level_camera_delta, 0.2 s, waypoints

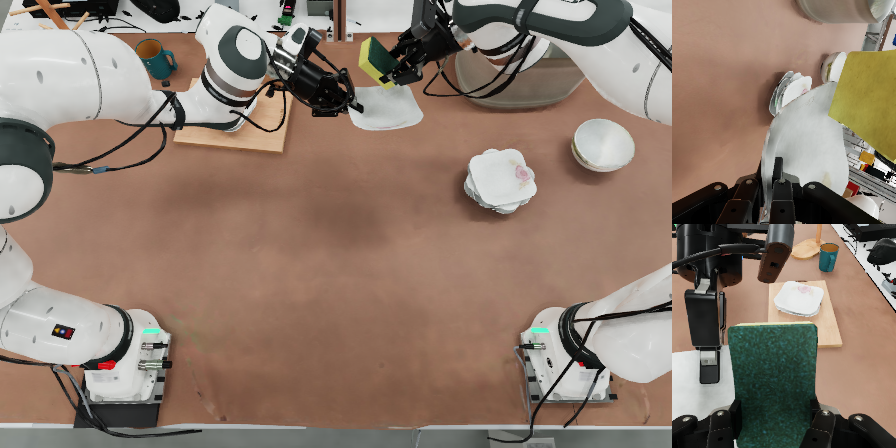R 102 698 633, -70 70 11, 16 1 99, 54. L 38 740 557, 82 56 -13, 58 -80 18, 9. Camera 1032, -1 93 36, 100 1 0

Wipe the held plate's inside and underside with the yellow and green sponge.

R515488505500500499460 L502500501495498499491
